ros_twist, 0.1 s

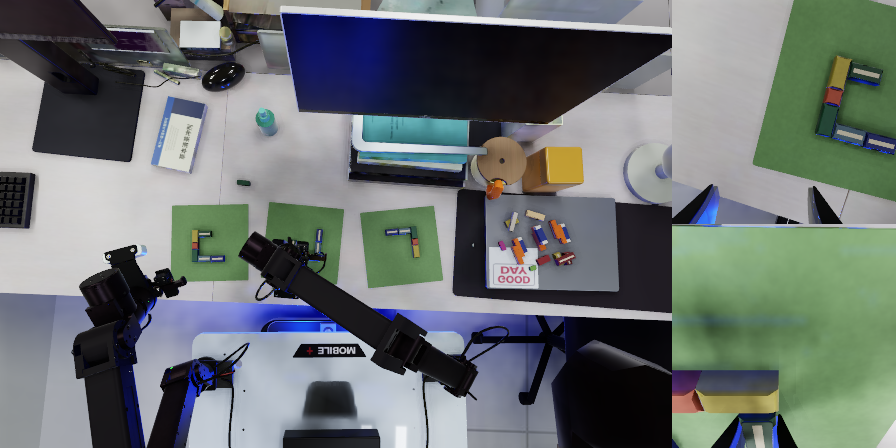R 304 86 20, 25 -3 -97, 9 100 -1, 14. L 240 372 130, 40 10 -91, 26 -97 1, 44. Camera 273 4 958, 9 -3 -100, -1 -100 3

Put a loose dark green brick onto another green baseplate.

right_twist: {linear: {x: 0.000, y: 0.000, z: 0.000}, angular: {x: 0.00, y: 0.00, z: 0.00}}
right_gripper: {position: 0.000}
left_twist: {linear: {x: 0.000, y: 0.000, z: 0.000}, angular: {x: 0.00, y: 0.00, z: 0.00}}
left_gripper: {position: 0.044}
